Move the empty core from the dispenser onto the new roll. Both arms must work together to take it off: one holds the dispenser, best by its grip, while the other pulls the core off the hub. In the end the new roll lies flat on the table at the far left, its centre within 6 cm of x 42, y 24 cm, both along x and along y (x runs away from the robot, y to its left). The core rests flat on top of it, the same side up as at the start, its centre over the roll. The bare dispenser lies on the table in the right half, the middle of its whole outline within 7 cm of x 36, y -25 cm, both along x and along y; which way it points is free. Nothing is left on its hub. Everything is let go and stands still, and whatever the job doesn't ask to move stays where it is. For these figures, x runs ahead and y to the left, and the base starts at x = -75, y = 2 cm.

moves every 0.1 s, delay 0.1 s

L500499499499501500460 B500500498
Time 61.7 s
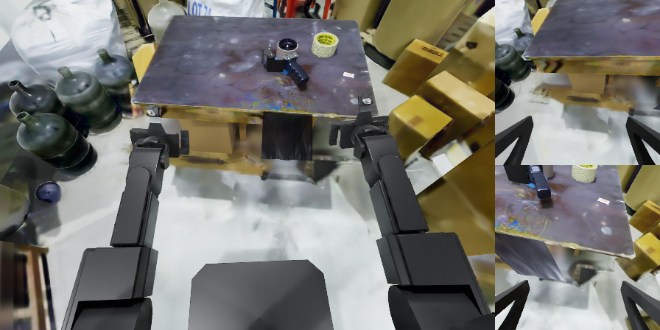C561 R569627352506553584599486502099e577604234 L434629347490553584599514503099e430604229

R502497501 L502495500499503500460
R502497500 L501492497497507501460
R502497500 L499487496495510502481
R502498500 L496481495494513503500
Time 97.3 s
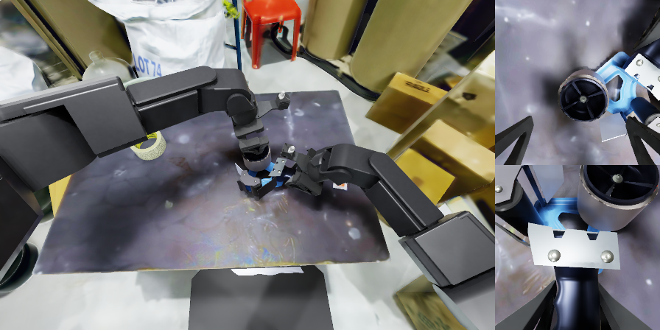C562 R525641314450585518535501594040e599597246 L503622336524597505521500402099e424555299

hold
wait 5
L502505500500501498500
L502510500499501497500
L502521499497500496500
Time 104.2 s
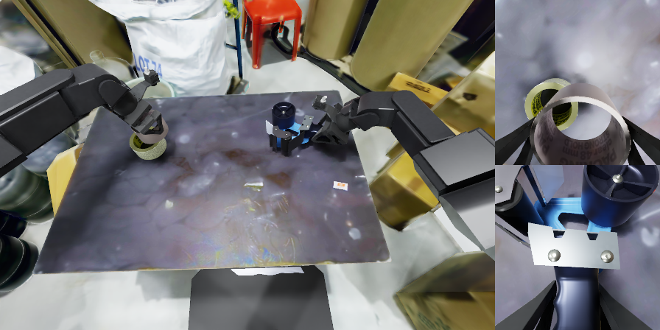C562 R548641350448584518535502594040e602581275 L429621347515597518580498440083e387550272

R503500504 L474498510502495501490
R503497504 L485503508502498500490
R503497504 L488506507
R502497504 L490507505e502506499
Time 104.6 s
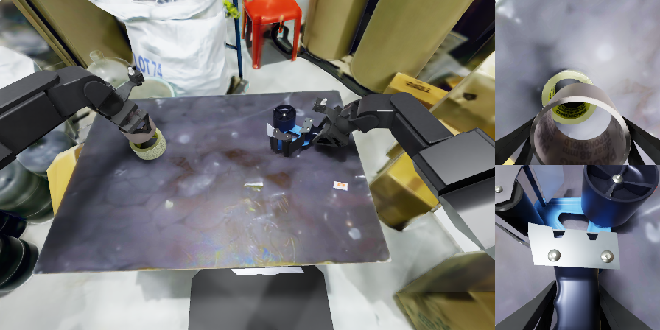C562 R549642350449584517535502594040e602581275 L420622348514597520583499445083e386549271

R502497504 L494506505e503507499
R502498503 L500505505
L502505504
L502504504
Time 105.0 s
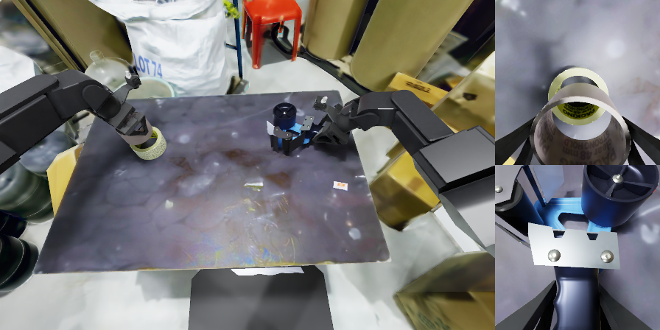C562 R549641351449584518535501594040e602580276 L417625349513597520584500445083e387551271

L502506503
L503506502
L504503502
L503500502
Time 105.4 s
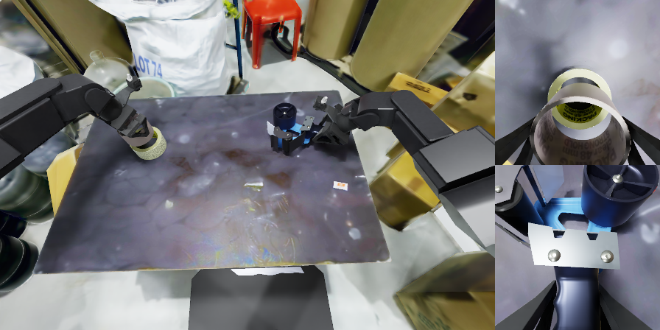C562 R549641351449584518535501594040e602580276 L417628349513597520584500445083e387552271

L503499503
L503499503
L503499503
L504498503
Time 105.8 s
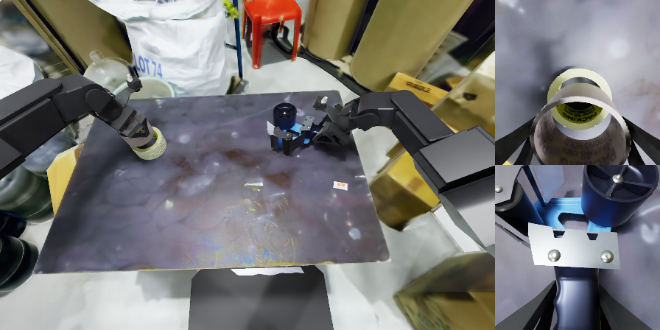C562 R549641351449584518535501594040e602580276 L417628349513597520584500446083e387552271

L503498502
L501498502
L500498502
L500498502
L500498501
L500498501
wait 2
R500503500 L501501501501499501490
R500507500 L501503501501499503490
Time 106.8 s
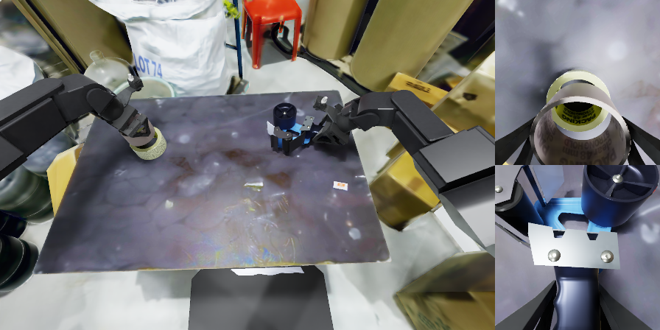C562 R549641351449584518535501594040e602580276 L417628350513597521584501446083e388552271

R500511499 L503507501501500504490
R500512500 L507511500501501505490
R498512501 L508513497500502504490
R497513501 L507516494499502502490
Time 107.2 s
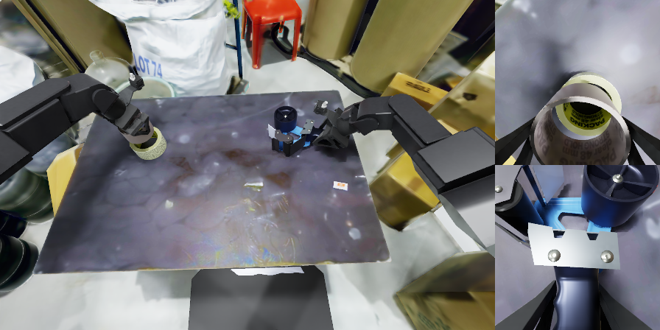C562 R550645351449584519535501594040e602580276 L416629352506597524585507448083e389553272

R497514499 L504515493
R498516496 L502514494
R499513495 L500512494
R499511494497500499490 L498509494
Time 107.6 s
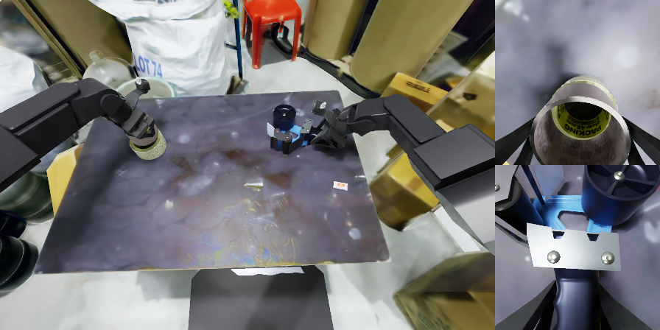C562 R549647352448583520535500594040e601579278 L418632352506597525584508447083e390555273

R499509494497500499490 L499508494
R499508495 L499507494
R499507495 L499507494
R499507495 L500507494
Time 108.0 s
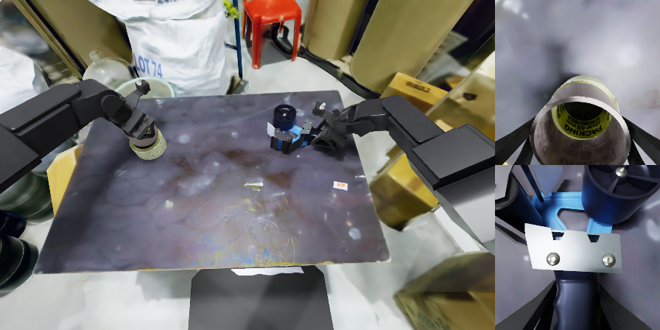C562 R550648352448583520536500593040e600579278 L418632352506597524584508447083e390555273

R499506495498499499536 L499505496499501501518
R499506495499499499536 L499502498499501501518
R498504497499500500533 L499501499499500500514
R500500500500500500512
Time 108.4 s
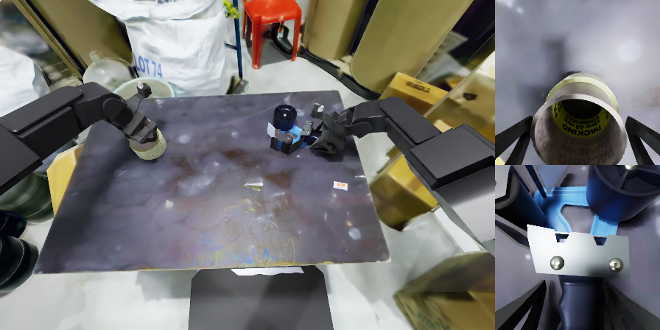C562 R549649351449584518535501594068e600580279 L418634351505597523584508446098e390555273

R500498502
hold
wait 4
R503495499 L500494500
R505491498 L500489500
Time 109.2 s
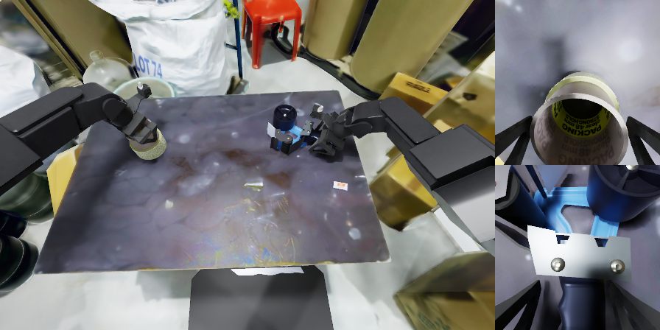C562 R549650351449585517535502594074e600580278 L418634350505597522584508446099e390555273

R508478498 L500476501
R514470497 L500465502
R519467496 L497452505504500500500
R518466496 L491447506504499500500
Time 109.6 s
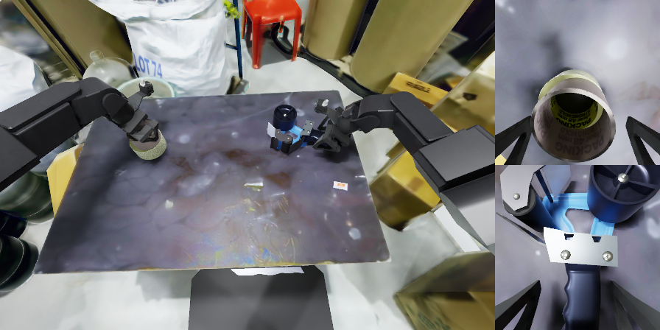C562 R552642350449585516535503594074e603579276 L420629349506598519583506445099e389553272

R516461495 L486449489504500500500
R518458494 L481454473504500500500
R517466495 L480466469e471485463
R514476497 L484481475e481491472
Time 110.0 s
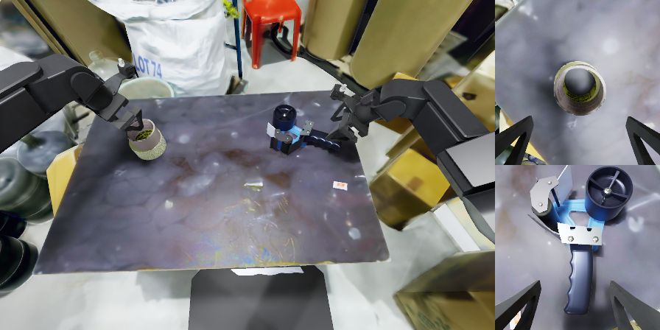C562 R557628348449584517535503594074e609578272 L416612344506597522584507446099e382546266

R507484496 L493490483
R506487496 L496489487
R508489497 L490488489
R508490497 L489489491
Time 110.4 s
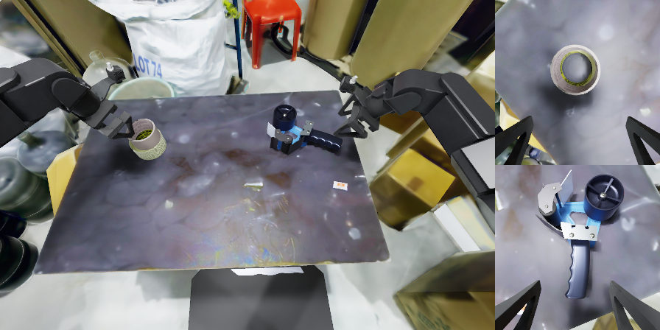C562 R559623347449584517534502594074e612576270 L415610338506597522583507445099e378545259

R505493498 L492491494
R505493499 L492492494
R505493498 L492491493
R506491498 L490490492
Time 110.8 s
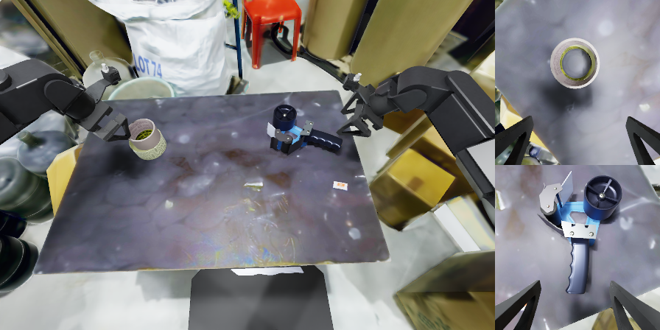C562 R561621347449584517534502594074e613575270 L414609335506597522583507445099e376543257

R506491498 L491490494
R505494499 L493492496
R504496499 L494493498
R503497499 L494494498
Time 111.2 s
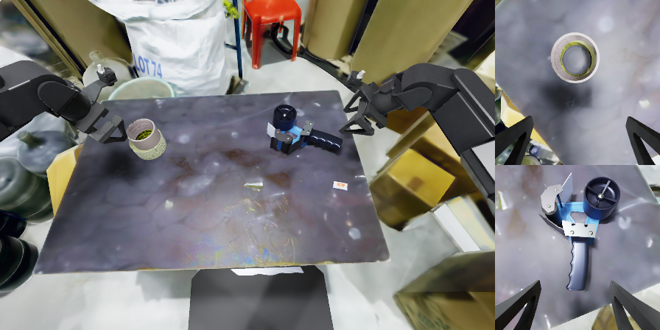C562 R562619346449584517534502594074e614574270 L413608334506597522583507445099e375542255

R503497499 L494493498
R503497499 L494494498
R503497499 L495495500
R503498499 L498497500
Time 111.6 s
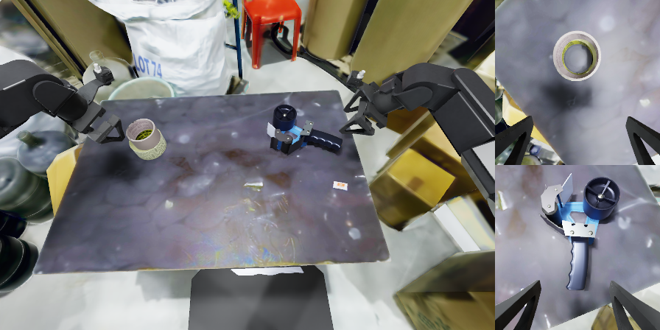C562 R562619346449584517534502594074e614574269 L412607333505597522584508446099e375542254

R502499499
hold
hold
hold
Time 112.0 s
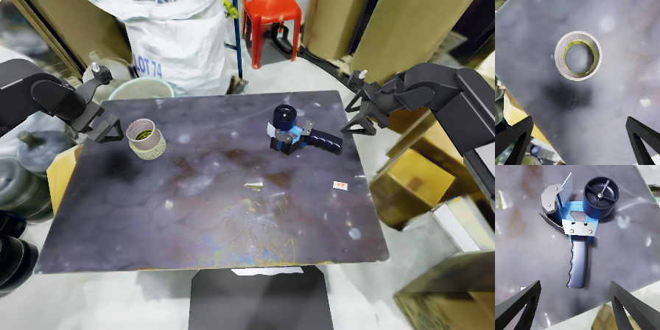C562 R562618346449584517534501594074e615574269 L411607333505597523584508446099e375541254

hold
hold
hold
hold
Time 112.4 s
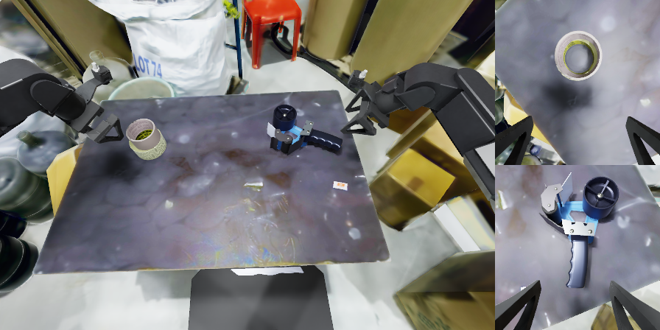C562 R562618346449584518534501594074e615574269 L411607333505597523584508446099e374541254

hold
hold
hold
hold
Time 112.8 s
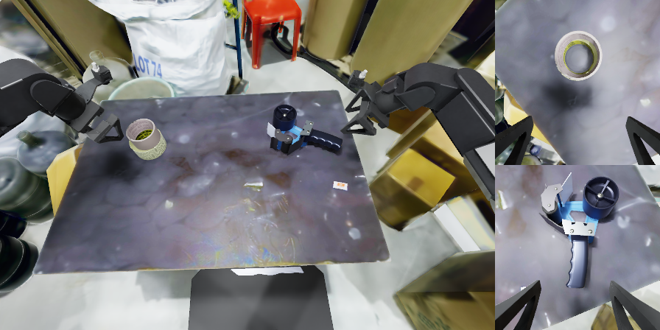C562 R562618346449584518534501594074e615574269 L411607333505597523584508446099e374541254

hold
hold
hold
hold
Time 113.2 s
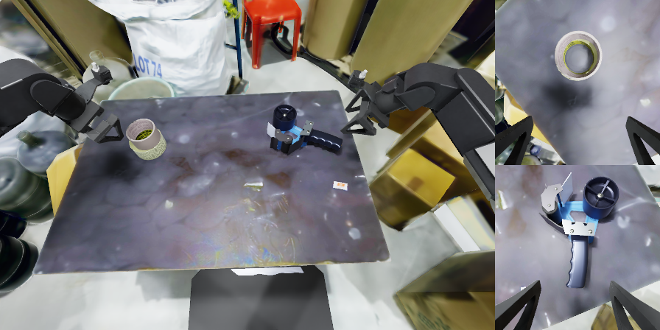C562 R562618346449584518534501594074e615574269 L411607333505597523584508446099e374541254

done
